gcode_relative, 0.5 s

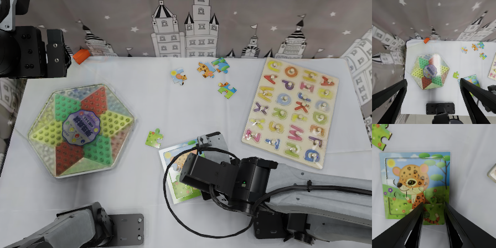R 121 -39 35, 32 12 -94, 27 -96 -3, 39. L 271 271 314, 47 0 -88, 0 -100 0, 98. Camera 10 38 684, 35 -3 -94, -4 -100 1

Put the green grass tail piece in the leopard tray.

T1 G91 G1 X0.2 Y-0.4 Z-5.6 A-0.1 B0.2 C0.0 S34.6
